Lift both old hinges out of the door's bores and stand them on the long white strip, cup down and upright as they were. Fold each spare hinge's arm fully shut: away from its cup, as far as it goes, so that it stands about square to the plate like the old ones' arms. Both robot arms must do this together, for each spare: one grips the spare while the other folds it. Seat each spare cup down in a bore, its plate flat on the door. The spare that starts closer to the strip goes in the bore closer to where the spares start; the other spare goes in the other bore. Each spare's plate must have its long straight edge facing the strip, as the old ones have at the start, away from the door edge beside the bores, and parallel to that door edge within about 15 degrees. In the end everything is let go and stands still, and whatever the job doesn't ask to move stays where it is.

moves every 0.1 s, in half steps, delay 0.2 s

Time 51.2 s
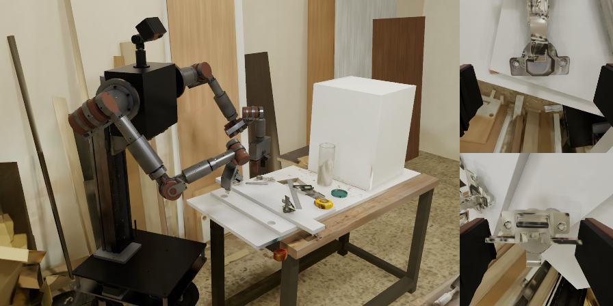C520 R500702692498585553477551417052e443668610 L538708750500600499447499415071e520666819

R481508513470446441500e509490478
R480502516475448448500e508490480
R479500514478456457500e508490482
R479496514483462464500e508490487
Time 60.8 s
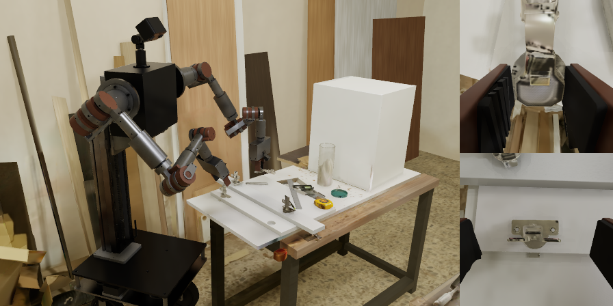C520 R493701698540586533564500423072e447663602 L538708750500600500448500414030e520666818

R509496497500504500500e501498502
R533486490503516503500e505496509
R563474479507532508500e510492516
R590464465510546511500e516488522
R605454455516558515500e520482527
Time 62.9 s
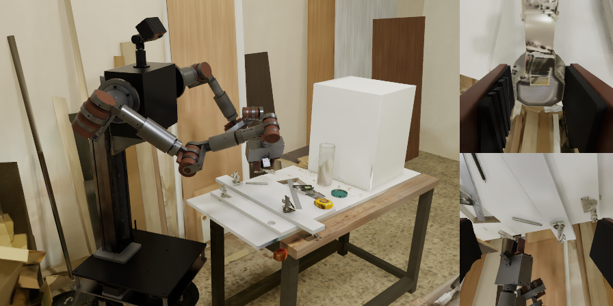C520 R534669667497582557402509481072e465639625 L538708750500600500448500414030e520666818

hold
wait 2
L499498485497506499500e501500491
L500490447490520497500e504500471
L499478398482536492500e509496443
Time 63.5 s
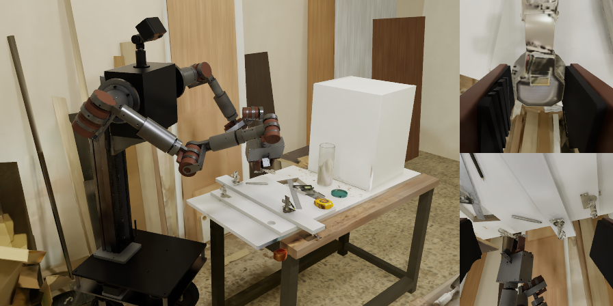C520 R533669667496582557402508482072e465639626 L538708750500600500448500414030e520666818

L495462357476550485500e511492419
L486446333474562480500e510486405
L478434323472566476500e509480397
L472426329473564474500e506476400
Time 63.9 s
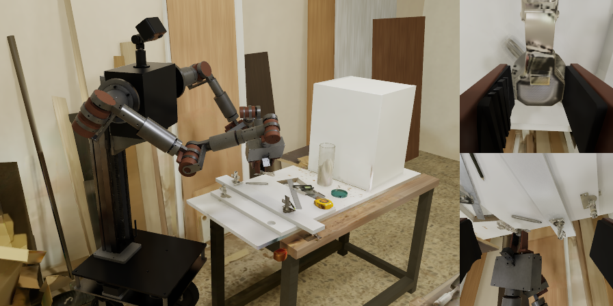C520 R533669667496582557402508482072e465639626 L537702726506599484424494435030e521665805

L469424350478556474500e502474412
L471436385483544476500e502476429
L481458430488526485500e500484460
L490484474496510495500e501494485
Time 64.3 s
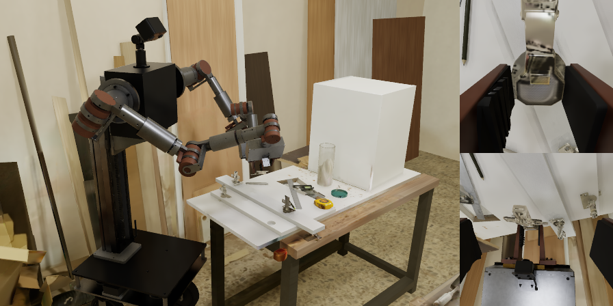C520 R533669667496582557402508482072e465639626 L531687692512592463403502474030e523661787

L498498494
hold
hold
hold
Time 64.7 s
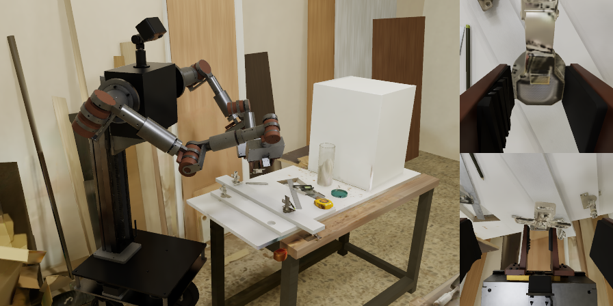C520 R533669667496582557402508482072e465639626 L530684686513590459402506482030e523659782

R496510506500504500500
R489518510501506497500
R486524514
R489520510500504500500e484528491 Le487512494
R494520513e490522484 Le485514493
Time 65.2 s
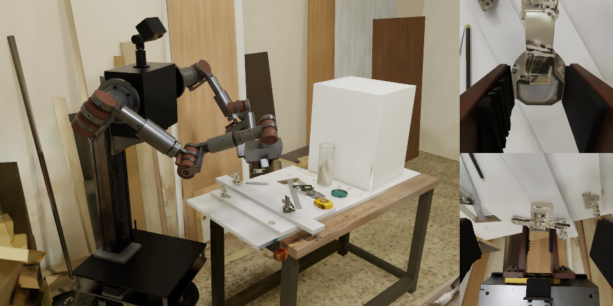C520 R532670668498582558402509484072e464642626 L530684686513590459402506482030e522659782

R498524511
R498522513
R498518513
R498516511
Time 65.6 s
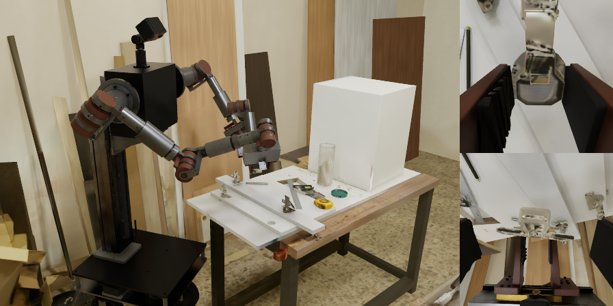C520 R531674671499582558401509486072e462645626 L530683686513590458402506482030e521660781

R498510507500500500495e498508482
R499506504500500500495e500506477 Le487510494
R501506497499500498490 Le487510494
R500502500500500500490
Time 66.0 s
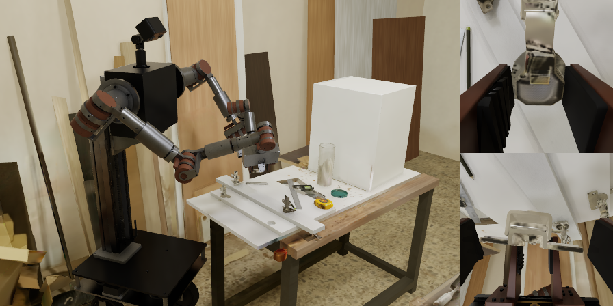C520 R531678674499582558401508486068e461647625 L530683686513590458402506482030e521660781

R500500500500500500490
R500500500500500500490
R498498501516504498490 L502490499490506497500
R499494498532508499490 L504480499478512493500
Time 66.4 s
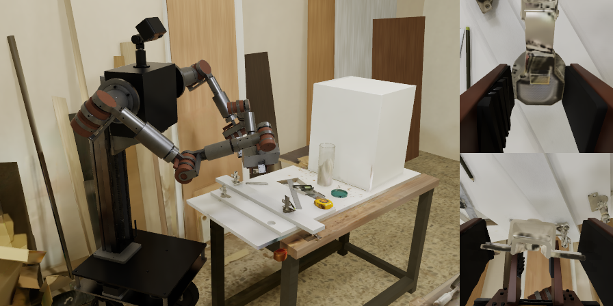C520 R531678674499582558401509486055e460647624 L529683686513590458402506483030e520661780

R497496497536508500495 L504478499476514492500
R496496495537508497495 L506478498478514491500
R498496494537508495495e467544480 L505478496478514491500
R497496497537506495505e469540479 L502478495478514491500
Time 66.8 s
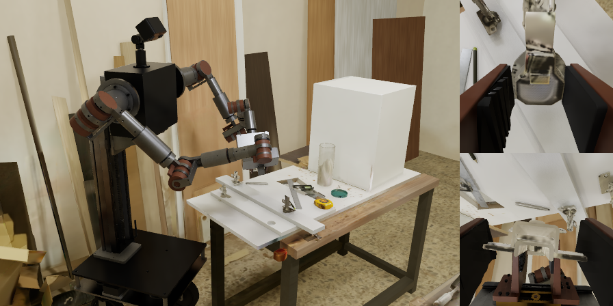C520 R531676673503567574401513493052e456654622 L530679685513583445401509490030e519664788

R496496495536504493500 L502480493478514491500
R498496494535506491500 L502480493478514491500
R499500496521504494500 L503490497488508496500
R497500497518502496500 L502492495490506495500
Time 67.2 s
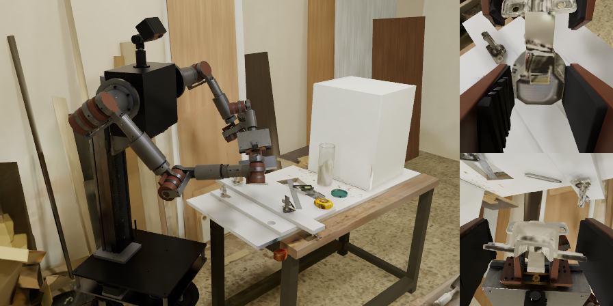C520 R531674672510544589402519502052e451661620 L531674683511571430401515499030e518667797

R497494499524500491500 L499484492485510493500
R499496498523500492500e485516488 L500486494485510495500
R499498496519500493500e488514485 L500490494488508496500
R497498497519500493500 L499490492488508496500
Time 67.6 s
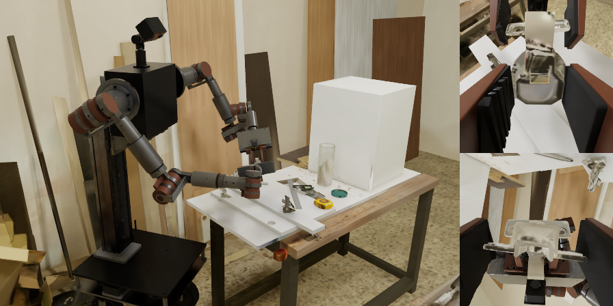C520 R531673672513528595403523507052e447665620 L531671682509562422402519504030e517669802

R497498499519500493500 L498490494488508496500
R499498498515500495500 L498492494490506495500
R499498498512500493500 L500494494492504495500e504496518
R499498498512500493500 L500494494492506496500e509494518
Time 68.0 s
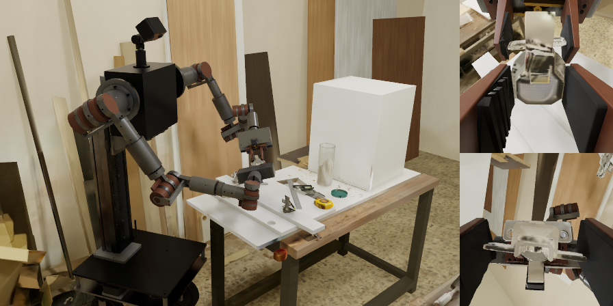C520 R530672671514514598404526510052e446666619 L530669680506555416403522507030e516670806

R499498498513498495500 L499494496492506496500
R499498498511498494500e499502485 L499494496492504496500
R499498498509500495500e497504486 L499496496493504498500
R497500499509500497500 L499496496495504498500
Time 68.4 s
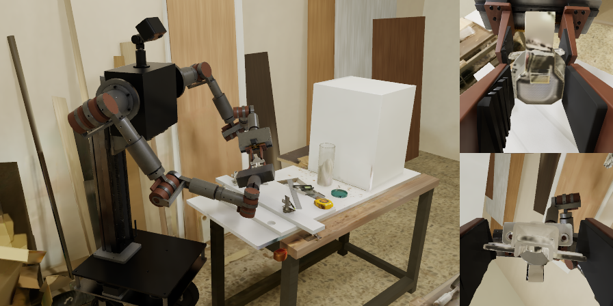C520 R530672671514504599405529512052e446666619 L530667679504549413404525510030e517669809

R500500500508500497500 L499498498
R500500500506498498500 L499498496495502498500
R500498500505498496500 L501496496495502498500e509494512
R500498500505500496500 L501498497497502499500e512490510
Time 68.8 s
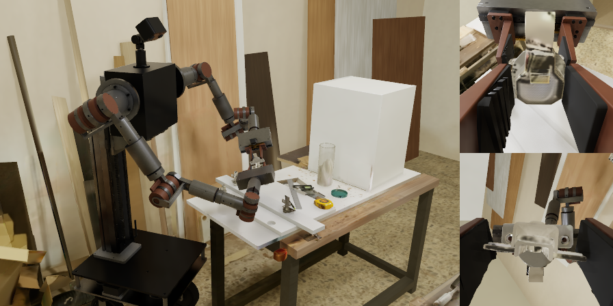C520 R530671670514498599406531514052e446667617 L529667678503547412404527511030e517670810

R499498498506500498500 L499496498497502497500
R497500499506498498500 L499496496495502498500
R500500500507498495500 L499498496496504499500
R500500500507500495500 L499498498495504498500
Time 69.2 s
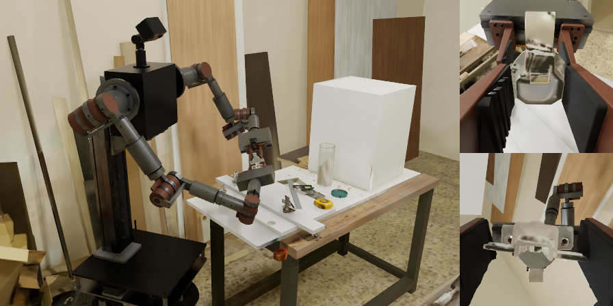C520 R530671670513494599407533514052e446666617 L529666677502544410405529512030e518669812

R499498498506500498500 L499498498
R499498498506498498500 L499498496497502499500
R500498500505498496500e506496487 L501496496495502498500e509492507
R500500500505500496500e504498488 L499496496e510492509
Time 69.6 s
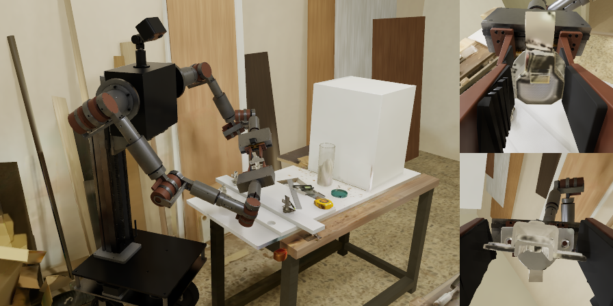C520 R530671670512488599407534515052e448665617 L528665677500540408406530513030e518668814

L499498498497502499500
hold
hold
hold
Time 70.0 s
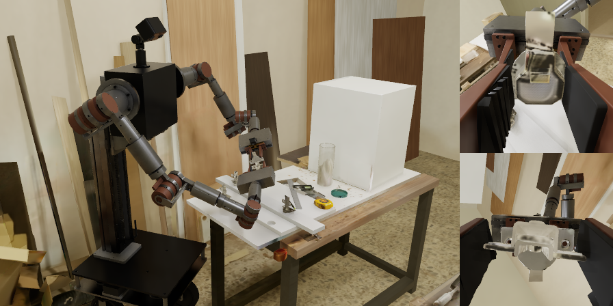C520 R530671670511485598408535516052e448664615 L528665676499538407406531514030e519667815

hold
L501500502500500500540
L501500502500500500540
L501496504500500500524
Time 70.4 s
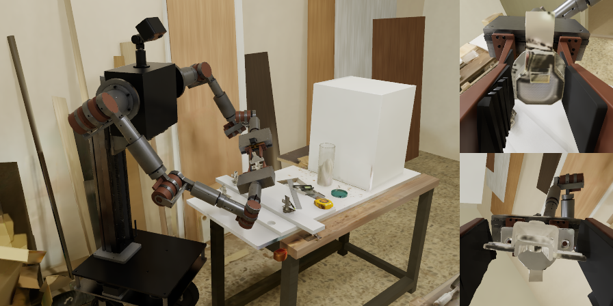C520 R530671670512485598408536516052e448664615 L528665676499538407406532514030e520667815

L500492506
L500486511
L501480515
L502478516
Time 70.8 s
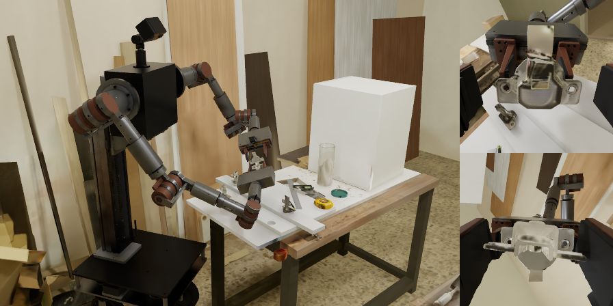C520 R530671670511486598408536516052e448664615 L528663677499537407406531514071e520667816

L501478519e519478518
L500480517e519478518
L501490508
hold
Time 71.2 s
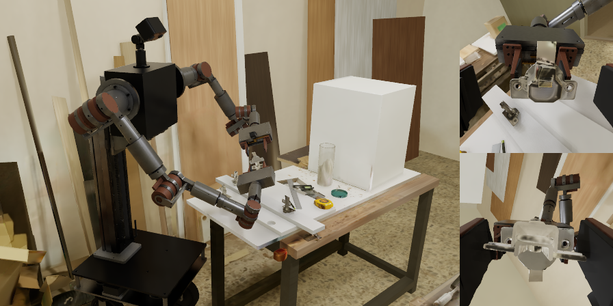C520 R530671670511486598408536516052e448664615 L528658680499537407406531514071e522664818

hold
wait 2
R501502502497498497500e503498497
R500510506487496488500e505494492
R500520511473494474500e507492485
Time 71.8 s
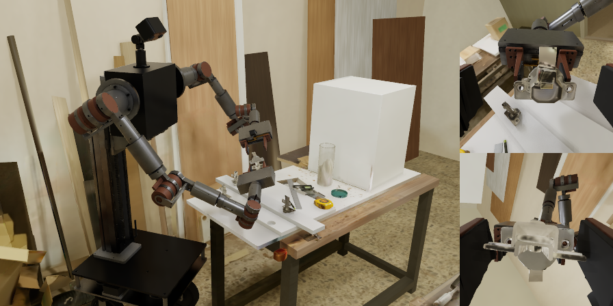C520 R530671670511486598408536516052e448664615 L528657681499537407406531514071e523663819

R501530515460492459500e509490478
R502544510448486451500e512486470
R504556501440480441500e517480464
R510562486437474431500e519476459
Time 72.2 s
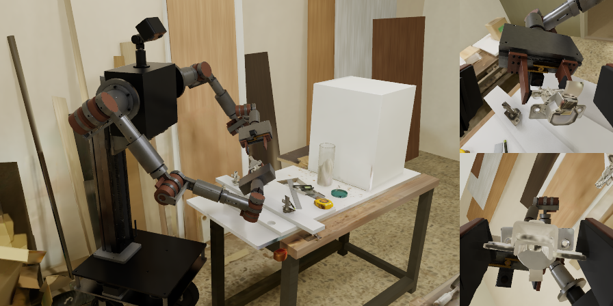C520 R529675673506502600416554504052e450663612 L528657681499537407406531514071e523663819

R513566472433468427500e517476453
R518566455430462425500e516472450
R522562439428454426500e517470447
R528556426429450428500e515466448
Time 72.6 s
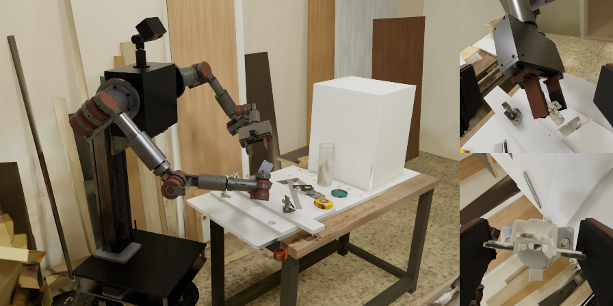C520 R531689671501546589454579460052e453659604 L528657681499537407406531514071e523663819

R532546418434446435500e513468448
R533536416436446442500e512466451
R535522419441450449500e509468454
R528514426449454459500e507472459
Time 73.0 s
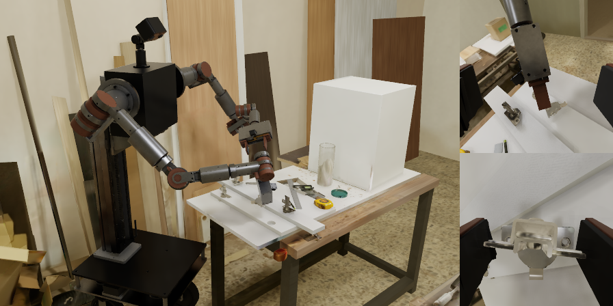C520 R536701657509582557517555418052e456653593 L528657681499537407406531514071e523663819

R524508438459460468500e505476466
R519504453468470477500e504482475
R511502471481484488500e503488486
R504502488492494496500e502494495
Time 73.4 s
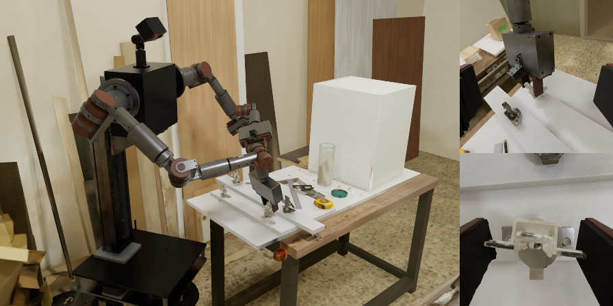C520 R543705641524593527559508420052e457647585 L528657681499537407406531514071e523663819

R502502495
hold
hold
hold
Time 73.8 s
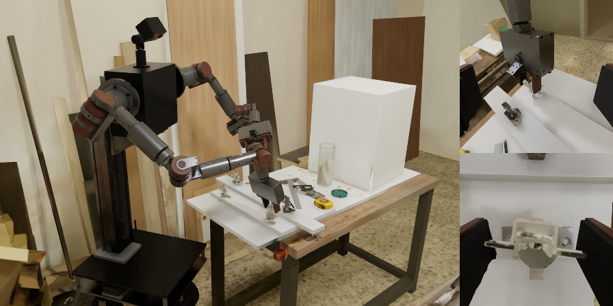C520 R544705639526594523563501422052e458646583 L528657681499537407406531514071e523663819

R501504497498500501507
R500506500497502503500
R501508502
R503506503497500503500
R501506502
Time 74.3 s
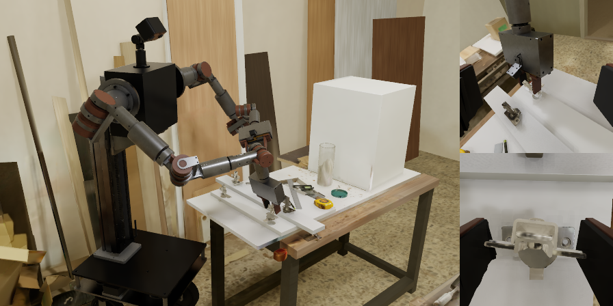C520 R544706639526594522563501422052e458645584 L528657681499537407406531514071e523663819

R503502501
R502506499
R500506500
R499504498
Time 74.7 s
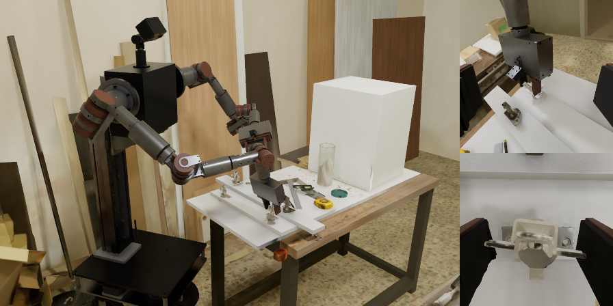C520 R544707639524595521562501422052e459645586 L528657681499537407406531514071e523663819

R499506498
R500506500
R500506500
R499504498
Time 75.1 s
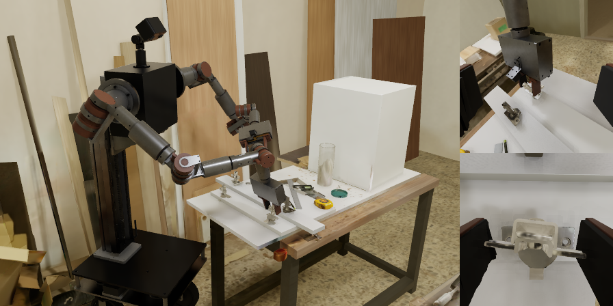C520 R545707639525595521562501422052e459645586 L528657681499537407406531514071e523663819

R501504497
R502506499
R499506498
R499504498
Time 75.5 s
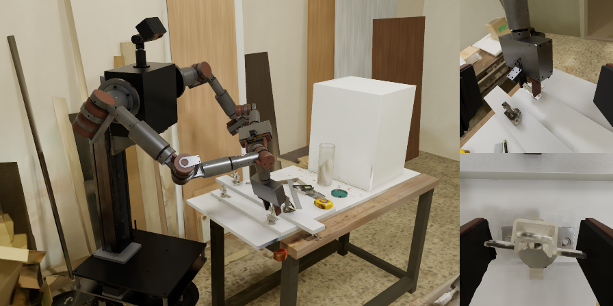C520 R545708639525595521562501422052e459645586 L528657681499537407406531514071e523663819

hold
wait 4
R500504500
R502508499
R499508498
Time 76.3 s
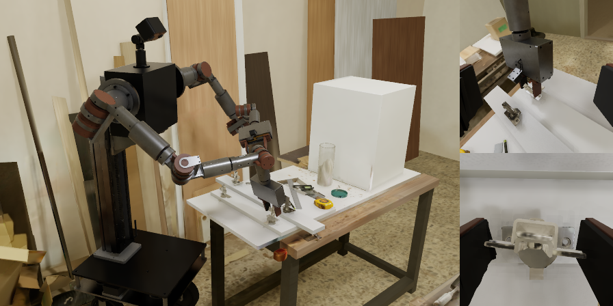C520 R545709639525595521562501422052e459645586 L528657681499537407406531514071e523663819

R500506500
R500508500
R500510500
R500510500
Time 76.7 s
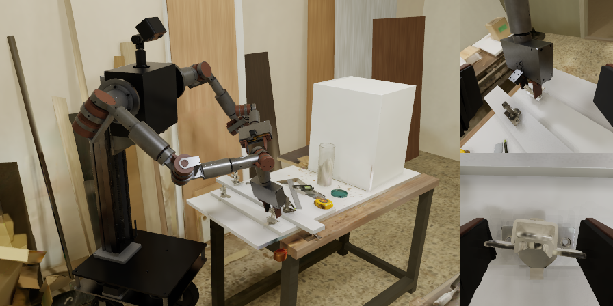C520 R545711639525595521562501422052e459646587 L528657681499537407406531514071e523663819

R500510500
R500508500
R498506501
R498506501
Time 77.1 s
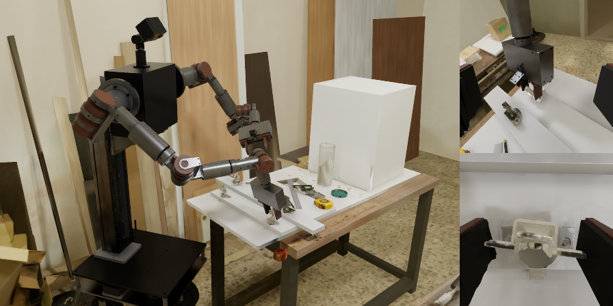C520 R545712639525595521562501422052e458646587 L528657681499537407406531514071e523663819

R500504500
hold
hold
R499500498498500501520
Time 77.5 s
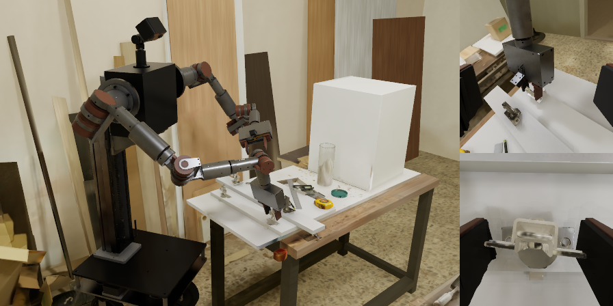C520 R545713639525595521562501422052e458647587 L528657681499537407406531514071e523663819

R499500498498500501520
R500498500500500500506
hold
R500488500
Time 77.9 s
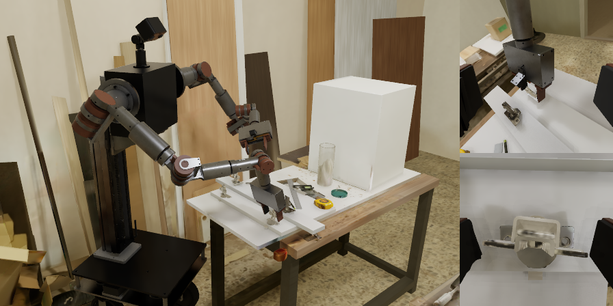C520 R545714639525595520562500422072e458646588 L528657681499537407406531514071e523663819

R503474501
R505470502
R505470502
R503480501
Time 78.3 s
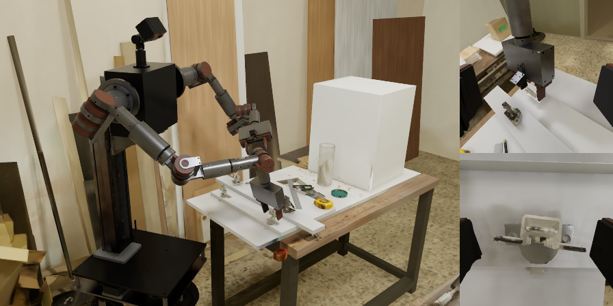C520 R544711639524595520563500422072e459646587 L528657681499537407406531514071e523663819

R503478501
R503474503
R505470502
R503470503
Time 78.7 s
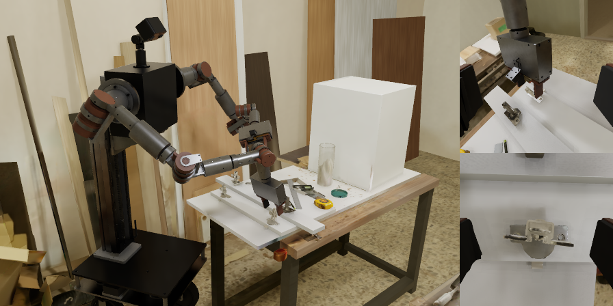C520 R545706640524595520563500422072e460644587 L528657681499537407406531514071e523663819

R503478503
R503490501
R500498500
hold
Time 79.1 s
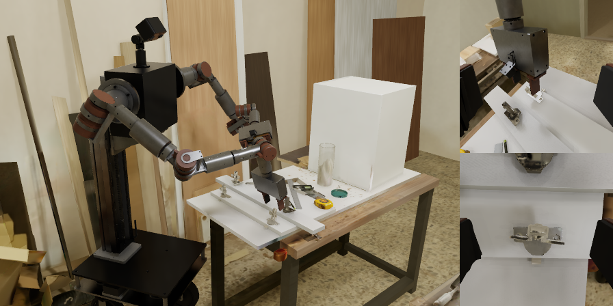C520 R546702640524595520563500422072e461642587 L528657681499537407406531514071e523663819

hold
hold
hold
hold
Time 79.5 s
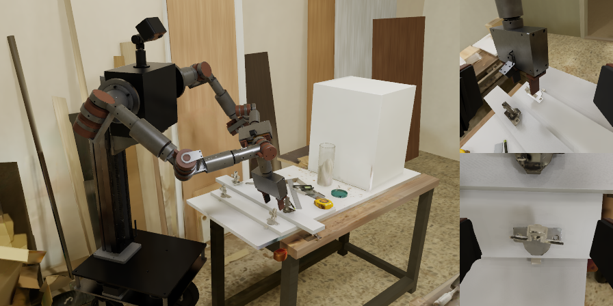C520 R546701640524595520563500422072e461642587 L528657681499537407406531514071e523663819

hold
hold
hold
hold
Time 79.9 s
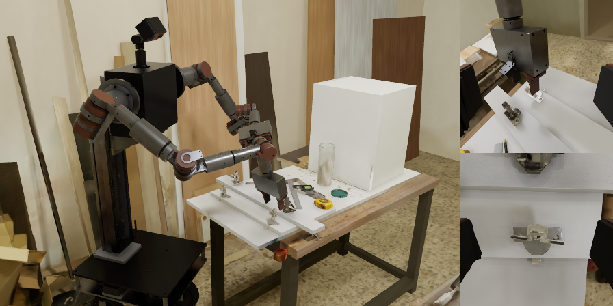C520 R546701640524595520563500422072e461642587 L528657681499537407406531514071e523663819

hold
hold
hold
hold
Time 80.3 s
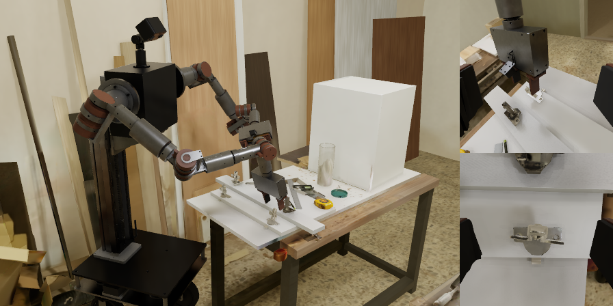C520 R546701640524595520563500422072e461642587 L528657681499537407406531514071e523663819

done
